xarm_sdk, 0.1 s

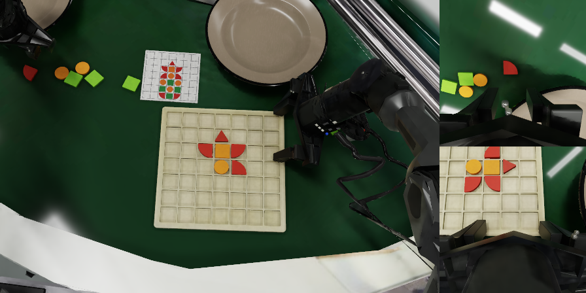R 368 -108 21, -5 51 -86, 100 10 0, 76. L 439 361 76, 12 1 -99, 25 97 4, 35. Camera -7 -1 865, 37 0 -93, 12 -99 5
right.set_servo_cartesian([368.4, -108.0, 20.8, -179.8, -30.9, 95.5])
right.set_gripper_position(771)
left.set_servo_cartesian([439.4, 361.4, 75.6, 177.5, 6.3, 165.4])
left.set_gripper_position(358)

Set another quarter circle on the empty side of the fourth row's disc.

right.set_servo_cartesian([359.8, -110.7, 5.1, -176.8, -29.6, 93.8])
left.set_servo_cartesian([439.5, 361.6, 67.9, 178.1, 5.5, 165.4])
left.set_gripper_position(363)
